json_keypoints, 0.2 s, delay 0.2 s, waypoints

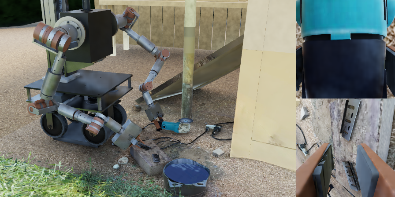R 386 -269 152, 56 47 -68, -53 -44 -73, 22. L 341 232 44, 47 -4 -88, -9 -100 0, 67. Camera 931 -1683 968, -31 89 -34, 94 33 0
{"right": {"points": [318.5, -325.3, 233.7, 396.8, -259.8, 167.1, 374.5, -278.2, 136.2]}, "left": {"points": [284.3, 237.6, 149.9, 337.2, 188.8, 44.4, 344.9, 275.8, 44.2]}}

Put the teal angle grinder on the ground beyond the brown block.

{"right": {"points": [317.9, -324.2, 233.5, 396.7, -259.5, 166.8, 374.4, -277.9, 136.0]}, "left": {"points": [290.1, 237.3, 141.1, 343.2, 191.5, 35.6, 350.3, 272.4, 35.3]}}
